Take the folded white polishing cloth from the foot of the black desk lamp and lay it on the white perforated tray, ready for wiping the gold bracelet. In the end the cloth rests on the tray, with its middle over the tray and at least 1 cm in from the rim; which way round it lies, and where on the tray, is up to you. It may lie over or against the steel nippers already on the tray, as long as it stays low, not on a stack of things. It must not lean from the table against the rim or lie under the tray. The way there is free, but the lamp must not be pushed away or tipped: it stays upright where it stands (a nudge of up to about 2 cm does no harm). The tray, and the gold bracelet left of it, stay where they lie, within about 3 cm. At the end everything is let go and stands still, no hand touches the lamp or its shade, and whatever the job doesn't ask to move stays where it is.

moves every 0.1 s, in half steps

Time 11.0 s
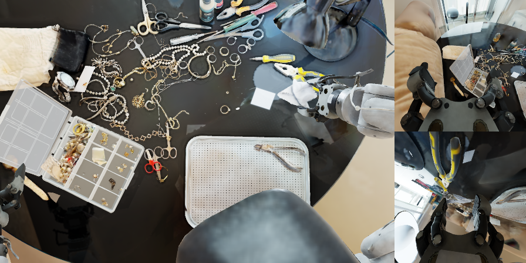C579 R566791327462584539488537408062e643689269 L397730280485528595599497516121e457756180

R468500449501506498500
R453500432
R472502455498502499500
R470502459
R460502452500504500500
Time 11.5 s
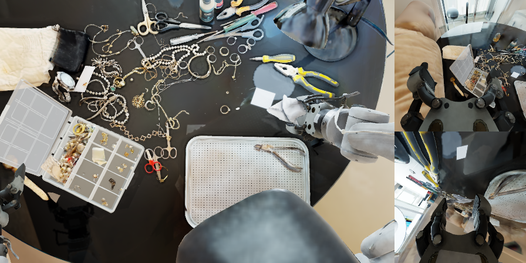C579 R558790315465584541485538409062e643694268 L397730280485528595599497516121e457756180

R446500438
R464502458
R463502460497504501500
R459504454
R441502440498504504500
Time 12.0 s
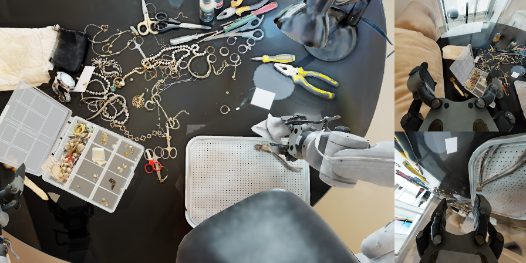C579 R548791304466584542482538409062e641708266 L397730280485528595599497516121e457756180

R460500461e490564478
R458502460e484568476
R456506455499504502500
R444508439
R461504459
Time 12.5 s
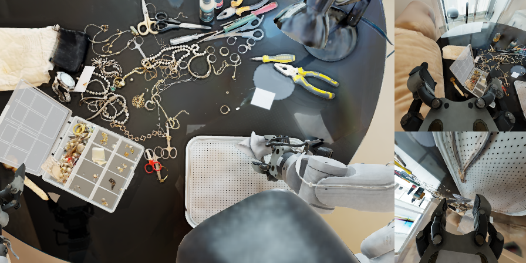C579 R537792293466584542480537409062e635726260 L397730280485528595599497516121e457756180

R462510462497502501500
R465516461
R460518452497502503500
R468516462
R482510477
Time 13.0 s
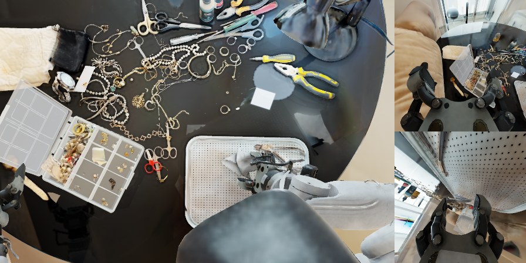C579 R529795284466584542478537410062e629737256 L397730280485528595599497516121e457756180

R489516486
R492520492
R494522489
R496518489e495512482
R499516493e495510482
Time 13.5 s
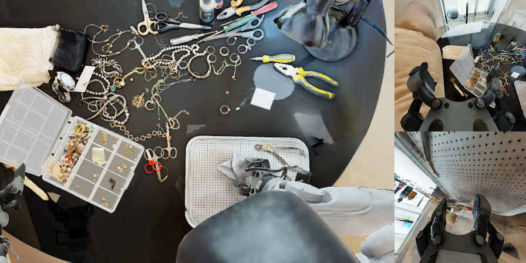C579 R527799281466584542478537410062e626741254 L397730280485528595599497516121e457756180

R498514495
R500512496
R499512493
R499514493
R500510496
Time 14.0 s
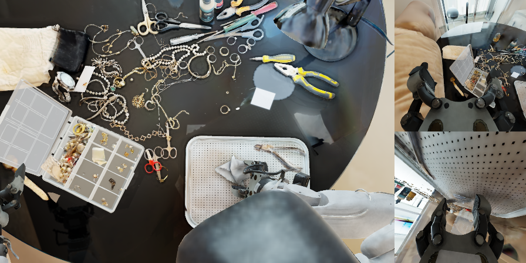C579 R526801280466584542478537410062e626742252 L397730280485528595599497516121e457756180

R501504498
hold
hold
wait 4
R502502501500502500520
R504504502502504501520
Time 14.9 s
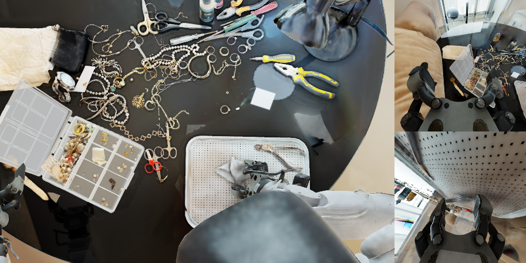C579 R526801280467584543477537410073e626742252 L397730280485528595599497516121e457756180

R508488492502502501513
R512472483
R517452477
R520444474
R512464483
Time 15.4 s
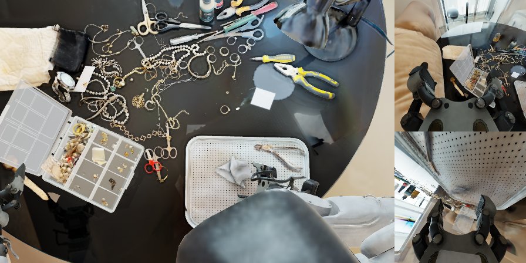C579 R530793276467584544477537410081e629739251 L397730280485528595599497516121e457756180

R503488493
hold
hold
hold
hold
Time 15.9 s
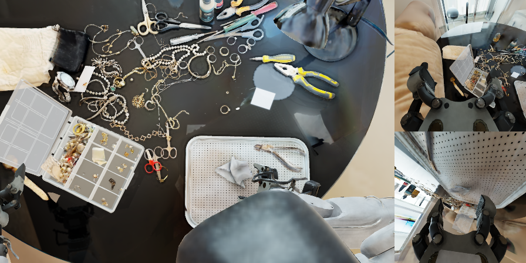C579 R530792275467584544477537410081e629739251 L397730280485528595599497516121e457756180

hold
hold
hold
hold
hold
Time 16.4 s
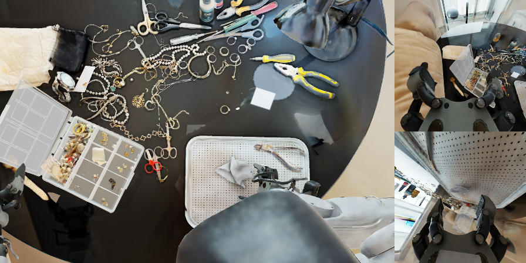C579 R530792275467584544477537410081e629739251 L397730280485528595599497516121e457756180

hold
hold
hold
hold
hold
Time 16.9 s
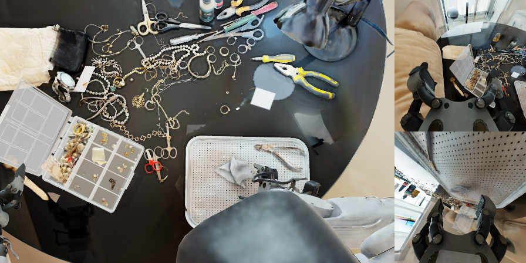C579 R530792275467584544477537410081e629739251 L397730280485528595599497516121e457756180

done
